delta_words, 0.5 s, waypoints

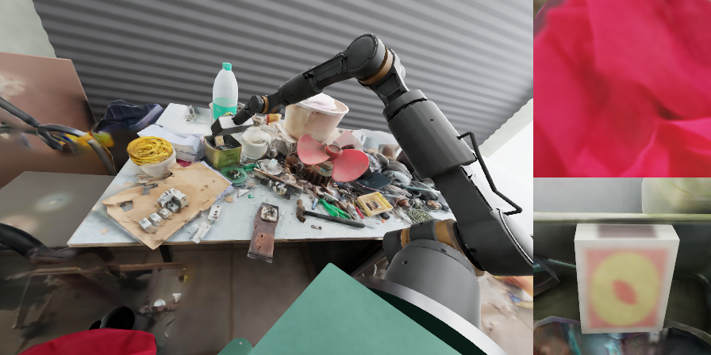R -115 391 726, -44 72 53, 77 -1 64, 56. L -532 855 -80, -39 81 43, 72 -3 69, 72. Base. Head -42 45. Camera 511, 13 63 77, 98 -21 0

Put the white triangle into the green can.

R right 4 up 2 near 6 tipaway 0 open 16 L right 0 B500500501 E502499
